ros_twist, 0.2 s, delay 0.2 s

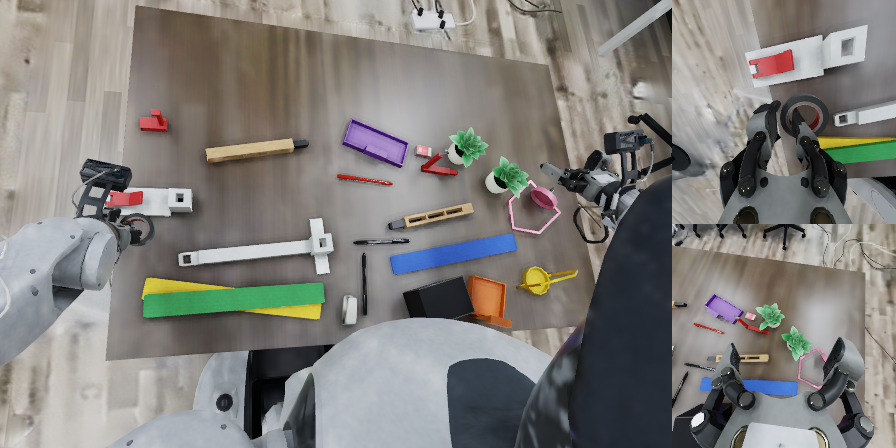R 434 -469 267, 82 16 -56, 19 -98 0, 121. L 335 404 80, 39 -2 -92, -18 -98 -5, 14. Camera 141 208 875, 24 -26 -94, -6 -96 26

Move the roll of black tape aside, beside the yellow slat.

right_twist: {linear: {x: 0.000, y: 0.000, z: 0.000}, angular: {x: 0.00, y: 0.00, z: 0.00}}
right_gripper: {position: 0.121}
left_twist: {linear: {x: -0.051, y: 0.020, z: -0.053}, angular: {x: -0.02, y: -0.01, z: -0.15}}
left_gripper: {position: 0.000}
